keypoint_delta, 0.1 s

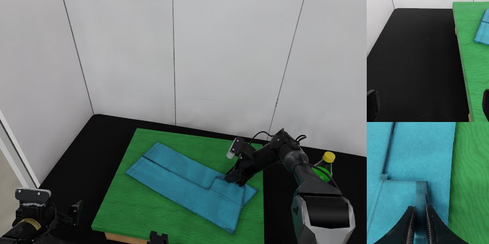R 146 730 578, -59 79 14, 39 14 91, 11. L -329 674 445, 10 51 86, 99 2 -13, 101. Camera 877, 0 66 76, 100 0 0

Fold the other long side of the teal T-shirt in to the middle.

R502501500504500510495497490 L500500500
